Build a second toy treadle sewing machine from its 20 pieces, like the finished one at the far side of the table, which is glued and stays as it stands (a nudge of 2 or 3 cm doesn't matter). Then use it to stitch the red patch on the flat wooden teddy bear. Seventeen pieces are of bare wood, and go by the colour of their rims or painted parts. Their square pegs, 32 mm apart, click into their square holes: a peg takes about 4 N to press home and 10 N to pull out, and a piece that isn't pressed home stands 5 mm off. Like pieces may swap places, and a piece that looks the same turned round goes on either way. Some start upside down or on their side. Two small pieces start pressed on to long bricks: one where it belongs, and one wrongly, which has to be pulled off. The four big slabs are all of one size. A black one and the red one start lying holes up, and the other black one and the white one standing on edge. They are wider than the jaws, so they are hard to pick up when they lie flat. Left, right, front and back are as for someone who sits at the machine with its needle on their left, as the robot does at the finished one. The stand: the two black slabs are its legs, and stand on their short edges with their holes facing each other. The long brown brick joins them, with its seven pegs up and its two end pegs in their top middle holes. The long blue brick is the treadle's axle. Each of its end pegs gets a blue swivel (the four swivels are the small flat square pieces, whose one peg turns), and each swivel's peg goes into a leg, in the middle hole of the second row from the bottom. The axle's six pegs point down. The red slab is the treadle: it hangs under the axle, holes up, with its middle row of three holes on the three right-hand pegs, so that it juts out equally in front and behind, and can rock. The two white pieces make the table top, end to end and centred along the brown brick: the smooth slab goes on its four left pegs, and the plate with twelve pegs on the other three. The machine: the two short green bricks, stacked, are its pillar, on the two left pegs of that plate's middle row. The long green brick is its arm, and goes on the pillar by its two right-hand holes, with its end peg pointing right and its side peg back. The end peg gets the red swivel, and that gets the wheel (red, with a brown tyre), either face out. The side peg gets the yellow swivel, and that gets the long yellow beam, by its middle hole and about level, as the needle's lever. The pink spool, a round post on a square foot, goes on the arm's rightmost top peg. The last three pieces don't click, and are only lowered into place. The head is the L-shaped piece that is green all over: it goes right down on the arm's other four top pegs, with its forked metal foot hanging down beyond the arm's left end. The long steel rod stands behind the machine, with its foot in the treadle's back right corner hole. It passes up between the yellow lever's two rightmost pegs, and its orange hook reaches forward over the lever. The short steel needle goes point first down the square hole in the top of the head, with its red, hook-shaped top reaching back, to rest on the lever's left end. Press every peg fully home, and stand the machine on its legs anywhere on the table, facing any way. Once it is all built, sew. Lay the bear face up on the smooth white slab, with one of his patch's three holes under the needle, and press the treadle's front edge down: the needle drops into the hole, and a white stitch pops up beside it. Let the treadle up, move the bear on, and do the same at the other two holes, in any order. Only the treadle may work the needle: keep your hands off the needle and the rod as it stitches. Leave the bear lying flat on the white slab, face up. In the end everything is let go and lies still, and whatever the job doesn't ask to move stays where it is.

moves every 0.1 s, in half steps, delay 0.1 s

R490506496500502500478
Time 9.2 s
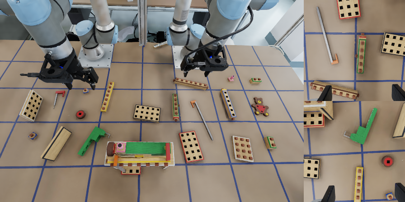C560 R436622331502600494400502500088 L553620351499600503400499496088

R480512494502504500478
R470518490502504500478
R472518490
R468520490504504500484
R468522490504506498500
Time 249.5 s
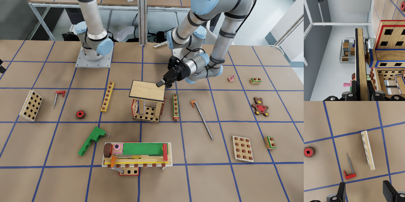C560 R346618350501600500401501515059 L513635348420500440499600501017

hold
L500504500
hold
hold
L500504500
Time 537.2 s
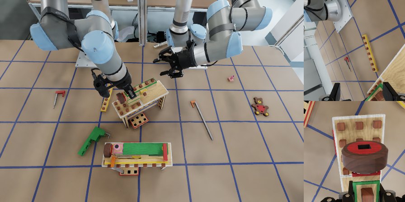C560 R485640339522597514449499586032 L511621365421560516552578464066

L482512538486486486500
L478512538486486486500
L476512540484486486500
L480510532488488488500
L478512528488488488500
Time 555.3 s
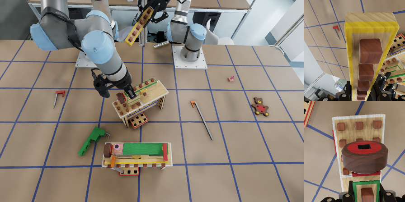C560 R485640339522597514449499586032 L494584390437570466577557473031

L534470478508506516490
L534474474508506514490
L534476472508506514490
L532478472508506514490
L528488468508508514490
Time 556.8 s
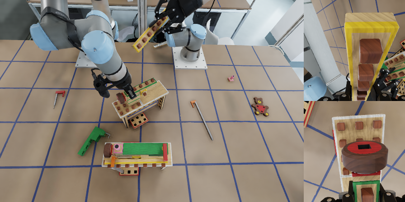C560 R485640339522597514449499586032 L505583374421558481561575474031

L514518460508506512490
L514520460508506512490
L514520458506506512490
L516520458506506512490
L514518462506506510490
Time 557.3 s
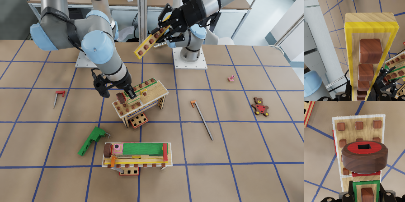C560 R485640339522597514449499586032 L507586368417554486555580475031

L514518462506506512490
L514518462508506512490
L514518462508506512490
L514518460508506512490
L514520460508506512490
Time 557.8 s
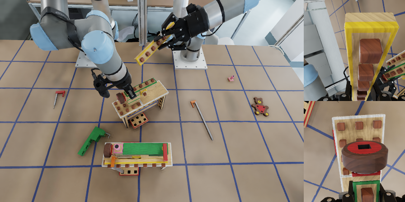C560 R485640339522597514449499586032 L509589362413549491550584477031

L516520458506506512490
L516520458506506512490
L514518462506506512490
L514518462506506512490
L514518462508506512490
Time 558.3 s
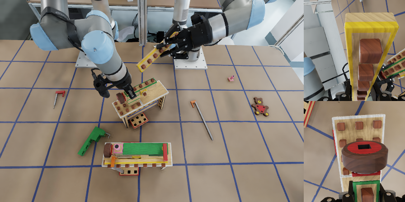C560 R485640339522597514449499586032 L511592356410544496544587478031

L514518460508506512490
L514518460508506512490
L514520460508506512490
L516520460508506512490
L516520458506506512490
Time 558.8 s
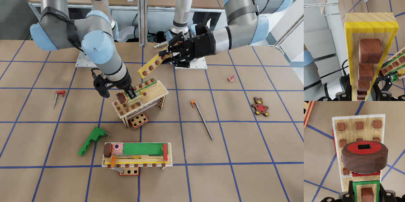C560 R485640339522597514449499586032 L514595350408538500537591481031

L514518462506506510490
L514518462506506510490
L514518462506506510490
L514518460508506512490
L516520460508506512490
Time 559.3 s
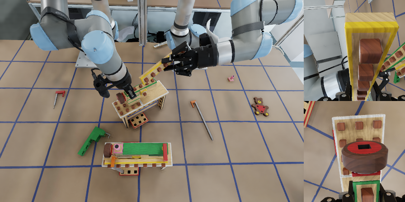C560 R485640339522597514449499586032 L515597345406534504532593482031

L516520458508506512490
L516520458508506512490
L516520458508506512490
L514518462506506512490
L514518462506506512490
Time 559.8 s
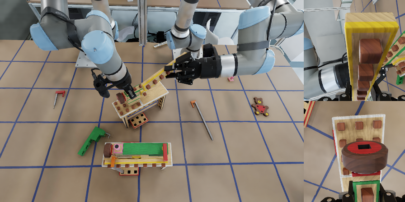C560 R485640339522597514449499586032 L518601338404527509525596486031

L514518462506506512490
L514520460508506512490
L514520460508506512490
L516520458508506512490
L516520458508506512490
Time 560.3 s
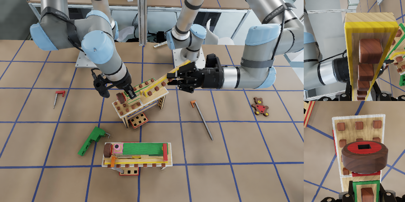C560 R485640339522597514449499586032 L520603333403521512520597488031

L516520458508506512490
L514520462506506510490
L514520462506506510490
L514520462506506510490
L514522462508506512490
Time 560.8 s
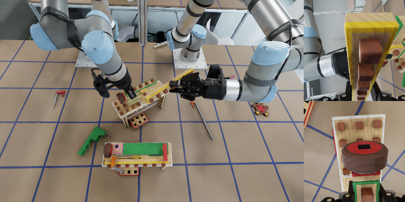C560 R485640339522597514449499586032 L522606327402515516514599491031

L514522462508506512490
L514522460508506512490
L514522460508506512490
L514522460508506512490
L512520464506506512490
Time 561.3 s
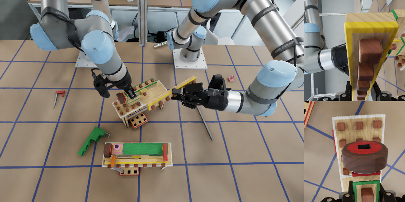C560 R485640339522597514449499586032 L524610320402507520507600495031

L506526468506506510490
L500532472504506508490
L494536476504504506490
L490540478504504504490
L488542478504504504490
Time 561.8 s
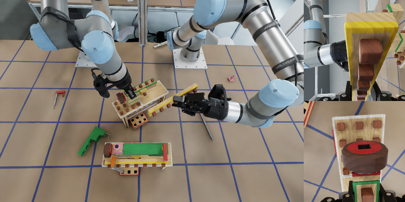C560 R485640339522597514449499586032 L525614316403503522502600498031

L488542478504502504490
L486542478502502504490
L482538488
L476536500
L470534508
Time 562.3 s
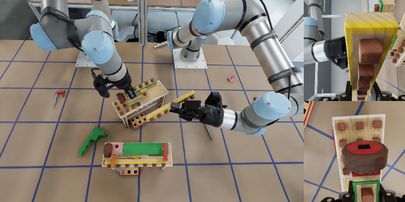C560 R485640339522597514449499586032 L523620313403500523500600499031

L468534516
L466534518
L464532520
L464528522
L466524520
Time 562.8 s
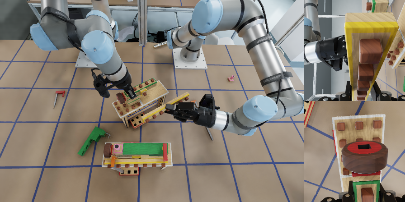C560 R485640339522597514449499586032 L519625315403500523500600499031

L466522522
L466522522
L466522524
L466522526
L464522526
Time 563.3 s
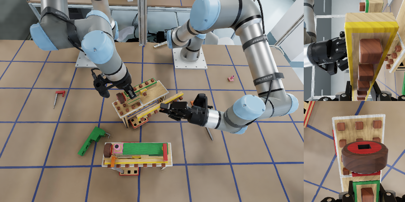C560 R485640339522597514449499586032 L514629318403500523500600499031

L464522528
L464522528
L466520526
L468516526
L472512526
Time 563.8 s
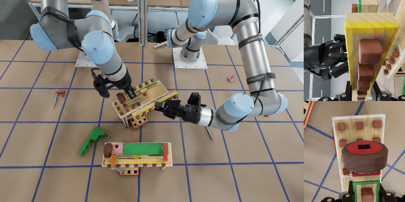C560 R485640339522597514449499586032 L509633322403500523500600499031

L474508526
L478506526
L480504524
L482504522
L482504520
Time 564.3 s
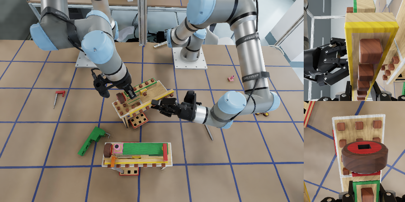C560 R485640339522597514449499586032 L506635325403500523500600499031

L484502518
L484502516
L486502514
L488500514
L488500512
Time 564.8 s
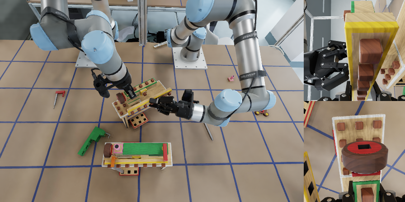C560 R485640339522597514449499586032 L503636328403500523500600499031

L490500512
L490500510
L492500510
L492500510
L492500510
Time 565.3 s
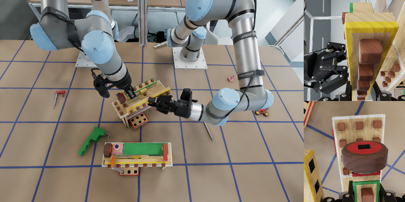C560 R485640339522597514449499586032 L502636329403500523500600499031

L492498508
L492498508
L492498508
L494498508
L494500508
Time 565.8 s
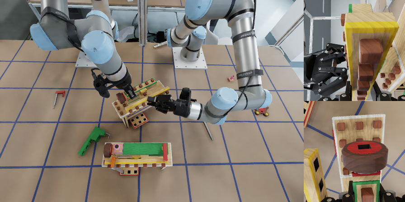C560 R485640339522597514449499586032 L502636330403500523500600499031

L494500508
L492500508
L494498508
L494498506
L496498504
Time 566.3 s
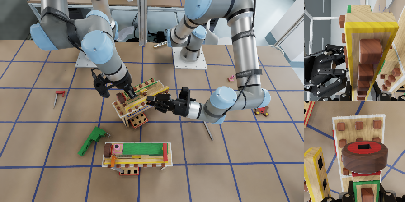C560 R485640339522597514449499586032 L501637331403500523500600499031

L496498504
L498496502
L498496502
L498496502
hold
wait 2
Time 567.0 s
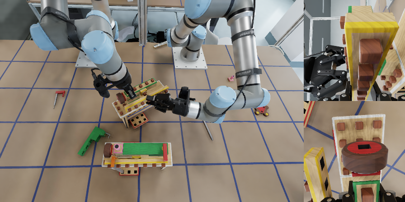C560 R485640339522597514449499586032 L500636331403500523500600499031

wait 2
L500500502
hold
L500500504
L498498506
L498500506
L496500506
L496500506
L496500506
L498500504
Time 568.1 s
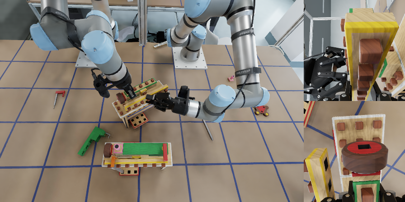C560 R485640339522597514449499586032 L500636332403500523500600499031

L498500504
hold
L498500502
hold
L498500502
hold
L498500504
L498500504
L498500504
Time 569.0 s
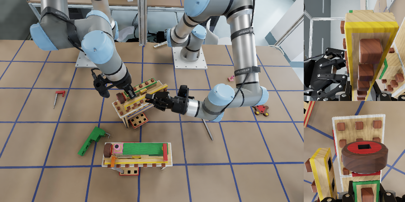C560 R485640339522597514449499586032 L499636333403500523500600499031

L498500504
L498500504
hold
hold
hold
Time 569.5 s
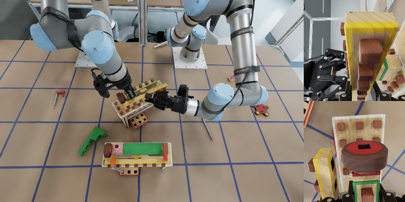C560 R485640339522597514449499586032 L499636334403500523500600499031

hold
L498500502
hold
L496500504
L496500506
L496500506
L496500506
L496500506
L496500508
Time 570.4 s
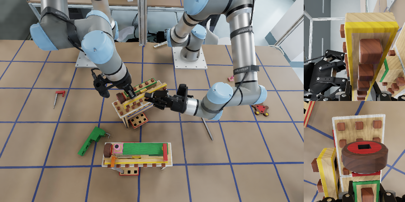C560 R484640339522597514449499586032 L498636335403500523500600499031

L496500506
L496500504
hold
hold
hold
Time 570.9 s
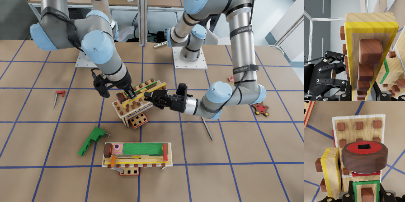C560 R484640339522597514449499586032 L498636336403500523500600499031

R500500500500500500514 L500500500500500500528
R500500500500500500505 L500500500500500500528
R500500500500500500505 L500500500500500500528
R500500500500500500505 L500500500500500500528
R500500500500500500505 L500500500500500500523
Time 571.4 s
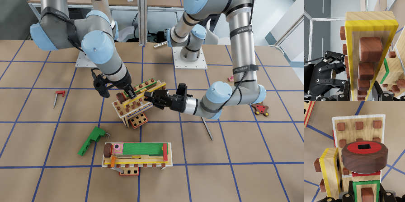C560 R484640339522597514449499586042 L498636336403500523500600499051

R500500500500500500495 L500500500500500500508
hold
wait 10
R498490498 L512500498
R496478496 L522500494
R492466496 L534500492
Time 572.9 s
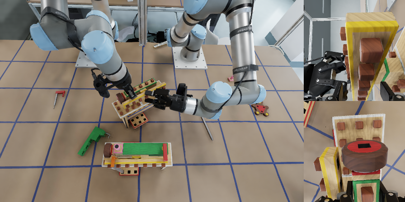C560 R485640339522597514449499586037 L498636336403500523500600499059

R492468496 L532500492
R490464494 L532500492
R490462494 L532502492498502500500
R488458492 L534502492498504498500
R488454492 L536502492
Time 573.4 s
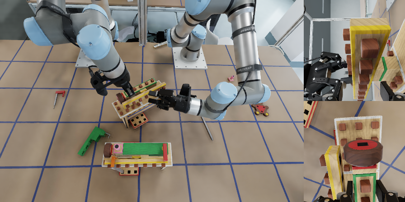C560 R483635338522597514449499586037 L503636335403500524500600499059

R488454492 L536502492496504498500
R488454492 L536502492
R484456490500496500513 L530504494494506496500
R480458486500494500513 L524504494492508496500
R476460484500492500513 L518504496490510494500
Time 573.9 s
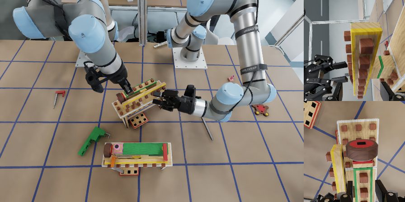C560 R482628337522597514448499585037 L508636334403502526501600496059

R472462482500492500513 L514504498488510494500
R472466480500492500508 L512502498488512492500
R470466480500492500500 L512502498488512492500
R472466480500490500500 L510502498486512492500
R468474478500490500500 L510500498486512492500
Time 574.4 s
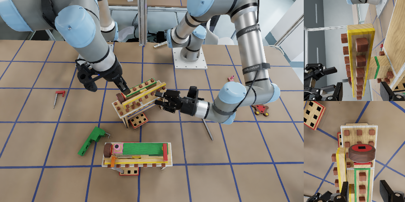C560 R478623334522597515445500583050 L510636333405507531504599490059

R466480474500490500500 L508500500486512492500
R462488472500490500500 L508498500486510492500
R460492470500490500500 L508498500486510492500
R460494470500490500500 L508498500488510492500
R458494470500490500500 L510500500488512492500
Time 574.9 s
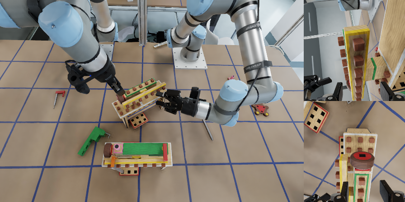C560 R473619331521597516440500580050 L511636333407513535507598483059

R458496470500490500500 L510500500488512494500
R466496476502492500500 L508500500490510494500
R466498476502490502500 L508500500488510494500
R466500476502490502500 L508500500488510494500
R462502474500490502500 L508500500488510494500
